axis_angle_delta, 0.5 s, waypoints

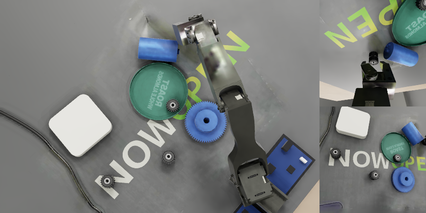R 197 -116 33, 35 -20 -91, 50 87 0, 25. Camera 67 103 714, 12 -14 -98, -76 -65 0

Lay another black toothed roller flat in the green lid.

position: -0.1 -0.2 0.7; rotation: 0.43 0.74 -0.52 1.4; gripper: 0.9
